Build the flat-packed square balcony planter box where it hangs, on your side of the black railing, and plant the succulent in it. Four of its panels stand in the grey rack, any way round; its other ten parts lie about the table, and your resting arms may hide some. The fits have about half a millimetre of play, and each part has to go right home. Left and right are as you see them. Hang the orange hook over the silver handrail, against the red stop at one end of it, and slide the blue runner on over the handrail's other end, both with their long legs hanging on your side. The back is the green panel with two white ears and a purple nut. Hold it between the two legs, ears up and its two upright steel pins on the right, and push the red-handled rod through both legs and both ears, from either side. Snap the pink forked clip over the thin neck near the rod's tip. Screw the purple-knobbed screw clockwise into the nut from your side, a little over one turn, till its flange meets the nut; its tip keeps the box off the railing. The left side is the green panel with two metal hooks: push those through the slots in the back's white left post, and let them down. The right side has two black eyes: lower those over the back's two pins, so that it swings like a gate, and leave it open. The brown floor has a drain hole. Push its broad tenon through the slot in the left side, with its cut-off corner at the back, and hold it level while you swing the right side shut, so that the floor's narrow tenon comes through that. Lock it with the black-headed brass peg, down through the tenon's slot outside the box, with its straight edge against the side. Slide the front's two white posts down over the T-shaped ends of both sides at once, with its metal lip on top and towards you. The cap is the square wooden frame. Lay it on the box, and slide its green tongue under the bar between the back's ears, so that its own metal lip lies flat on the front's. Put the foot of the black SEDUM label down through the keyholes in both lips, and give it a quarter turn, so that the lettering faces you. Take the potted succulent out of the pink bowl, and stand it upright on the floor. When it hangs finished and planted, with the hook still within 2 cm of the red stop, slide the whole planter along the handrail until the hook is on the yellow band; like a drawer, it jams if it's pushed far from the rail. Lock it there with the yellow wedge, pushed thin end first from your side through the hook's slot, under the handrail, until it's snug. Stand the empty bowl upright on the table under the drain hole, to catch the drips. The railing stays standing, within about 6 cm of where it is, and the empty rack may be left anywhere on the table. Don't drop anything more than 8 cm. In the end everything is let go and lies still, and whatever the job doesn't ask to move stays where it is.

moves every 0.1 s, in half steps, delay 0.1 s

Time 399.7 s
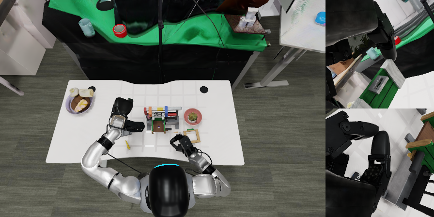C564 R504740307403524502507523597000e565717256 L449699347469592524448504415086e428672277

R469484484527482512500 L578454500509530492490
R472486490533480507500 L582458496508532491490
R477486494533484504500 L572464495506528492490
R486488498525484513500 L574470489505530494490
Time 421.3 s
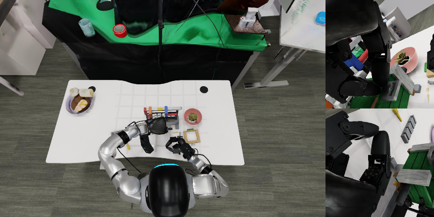C564 R499740302402509484484505599000e563718256 L495724328501594534401496513002e439683289

L484532492492496509500
L485532493492496509500
L485532493492496509500
L484532492492494509500
L484532492492494509500
L484532492492496509500
L484532492492496509500
L484532492492496509500
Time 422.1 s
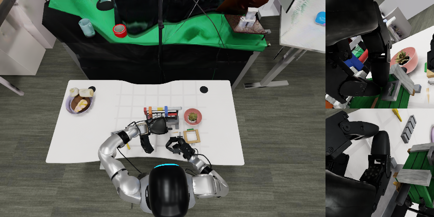C564 R500740302402509484484505599000e563718256 L495724328501594534401496513002e439683289

L484532492492496509500
R508500506503504497500 L485528493494496508500
R514502512504506495500 L488522493494496508500
R531502528511510491500 L490518494495496506500
R546504541516516484500 L491512495496498505500
R565504547518518479500 L494508495
R574502546519518477500 L494504498497498503500
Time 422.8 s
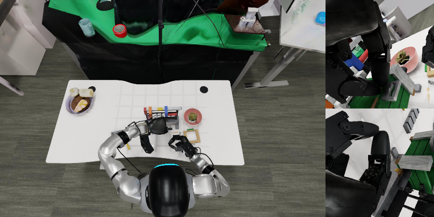C564 R504741306402515490490501599000e564717257 L495724328500594534401496513002e439682289

R569500539518516479500 L497502497
R545506496505506488500 L498498499498500499500
R524512452491494498500 L500496500
R509510442487490503500 L500494500
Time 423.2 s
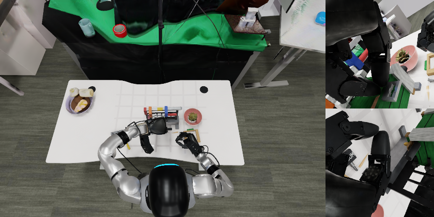C564 R514743309404526497495496600000e567715256 L494724328499594534401494512002e439682289

R484498445484494516500 L502494501
R465494442478498523500 L502496501
R469494456481500520500 L502496501
R468492470479506519500 L502496501
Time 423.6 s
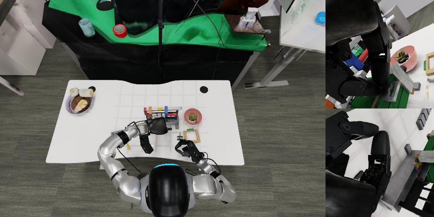C564 R511743298402517491491506599000e568713250 L494724328499594534401494513002e439682289

R462492476476514522500 L502496501
R458492485473522527500
R460494498471526525500
R464498515471528522500
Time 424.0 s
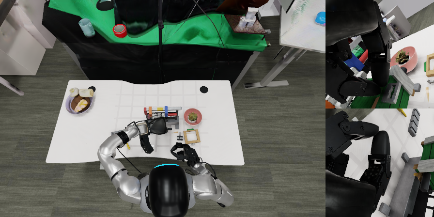C564 R505740296400503499499518598000e565716247 L494723328500594533401495513002e439682289

R467502524471530522500
R469506534471528522500
R471508541471528522500
R476514545468524523500
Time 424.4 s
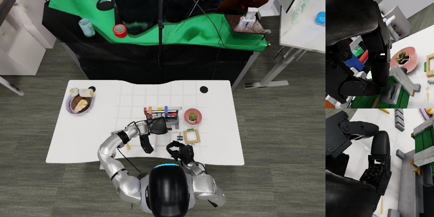C564 R499739303402490517513533593000e558720247 L495723328500594533401495513002e439682289

R476516545465522526500
R484514528476512516500
R485514524477510518500
R484510523480508517500
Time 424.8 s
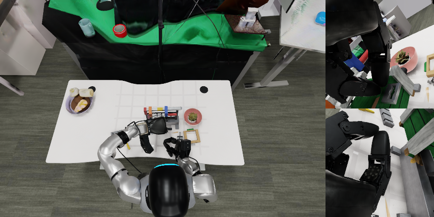C564 R495739311407481531518549585000e550724251 L495723328500594533401495513002e439682289

R480508527481510520500
R486508514487504513500
R488506511488504511500
R488504508490502512500
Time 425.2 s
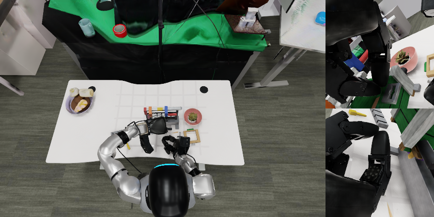C564 R493740316411475538518558579000e547725253 L495723328500594533401495513002e439682289

R484502510488502514500
R484502510490502512500
R485502508490502512500
R485502508491502511500
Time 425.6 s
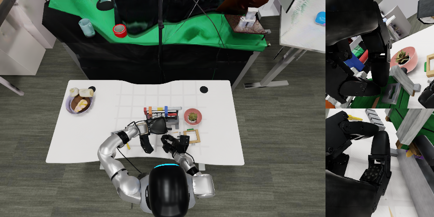C564 R492740318414472542516563576000e544726255 L495723328500594533401495513002e439682289

R486502507491500511500
R486500504494500508500
R490500499496498505500
R491500495
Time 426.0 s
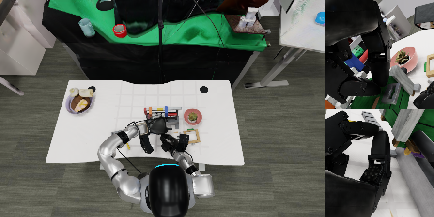C564 R491740320416469544514567573000e543726256 L495723328500594533401495513002e439682289

R491500495
R493500496
R493500496
R493498496
R493498496
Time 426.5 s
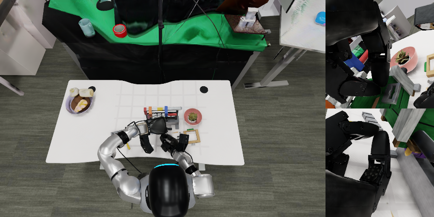C564 R491740320416469544514567573000e543726256 L494723328500594533401495513002e439682289

R496498499
R498498499
hold
hold
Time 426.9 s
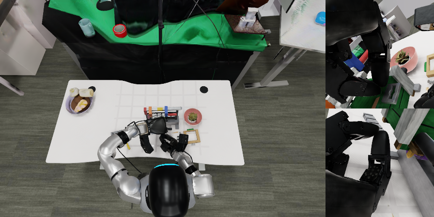C564 R490740320416469544513568573000e542726256 L494723328500594533401495513002e439682289

R499500504500502500500
R498498512498504499500
R497500516498506499500
R500502518497506497500
R501504514
R503502513
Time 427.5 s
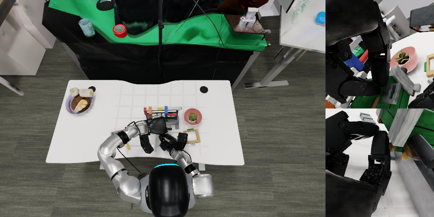C564 R489739322416470546515568572000e541726258 L494723328500594533401495513002e439682289

R501504508
R502502510
R502502510
R502500510
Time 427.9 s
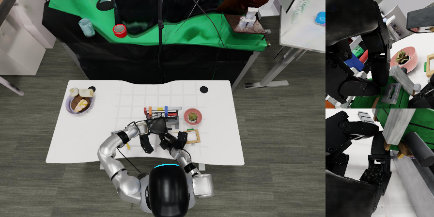C564 R489739324416470546515568571000e541726259 L494723328500594533401495513002e439682289

R502500507
R502500504
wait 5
R499500494
R500500487
R497498485
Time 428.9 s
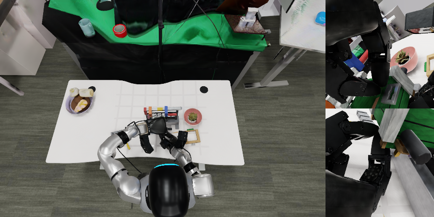C564 R490740325417470547516569571000e540726260 L494723328500594533401495513002e439682289

R496494486501502498500
R495494493500504497500
R494494498
R494496501
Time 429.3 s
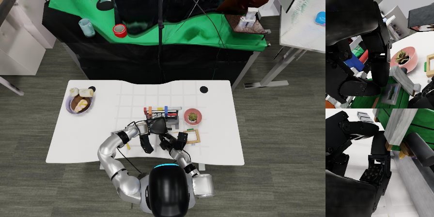C564 R489739323418471548517569570000e540726258 L494723328500594533401495513002e439682289

R497498503
R499498504
R498498506
R501498508
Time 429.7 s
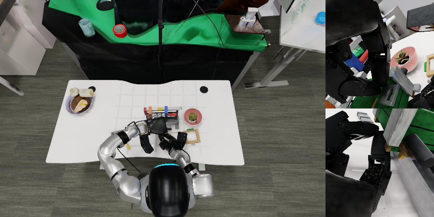C564 R489739323417471548517569570000e540726258 L494723328500594533401495513002e439682289

R501498511
R501496511
R499496510
R499496507
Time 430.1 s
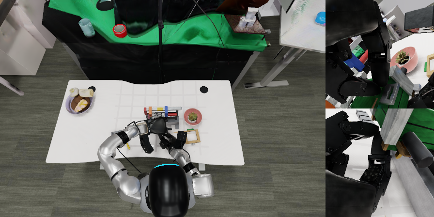C564 R489739325417472548518569570000e540726259 L495723328500594534401495513002e439682289

R499496504
R499496502
R499496502
R499496502
R499496502
R499496502
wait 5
R499500492
R500502482
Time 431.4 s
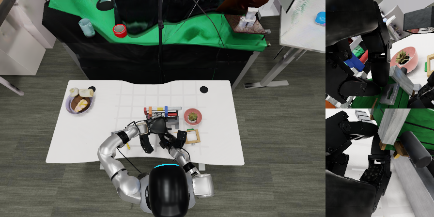C564 R489739325417472549518569570000e539726260 L494723328500594534401495512002e439682289

R501502474501498496500
R502506470502494491500
R503510469507488482514
R503512469511484475506
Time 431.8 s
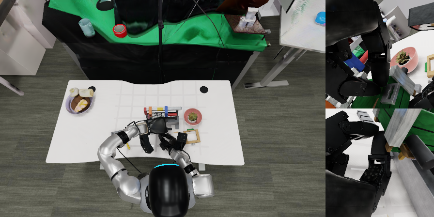C564 R489739322416472547518567572000e541726257 L495723328500594534401495512002e439682289

R508520468511482465506
R511524465511480462505
R516526462511478459506
R519526461511478459506
